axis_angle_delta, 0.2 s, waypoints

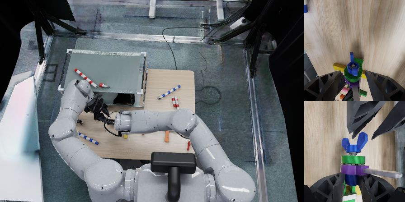R 349 259 57, 27 28 -92, 96 -2 28, 21. L 364 322 79, -32 -48 -82, 93 -1 -36, 34. Camera -23 53 1304, 38 2 -92, 5 -100 0

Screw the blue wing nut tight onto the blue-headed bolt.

right position: 0.0 0.0 0.0; rotation: 0.22 0.93 -0.28 0.1; gripper: 0.8
left position: -0.2 -0.1 -0.4; rotation: 0.39 0.67 0.63 0.3; gripper: 3.3
